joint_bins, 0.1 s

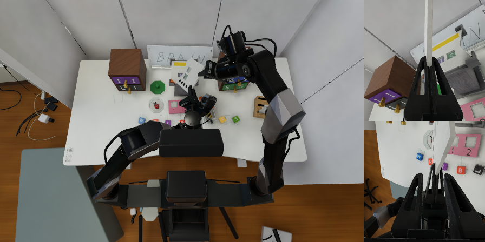R joints 27 116 -129 63 21 37, 382 -79 332, 29 59 -75, 2 -79 -61, 28. L joints -62 132 -67 -75 65 49, 368 -36 259, 100 5 -4, 1 -76 -65, 6. Camera -10 8 983, 32 0 -95, -2 -100 0

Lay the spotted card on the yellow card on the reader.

128 128 128 128 128 128 74 128 129 128 125 128 130 0
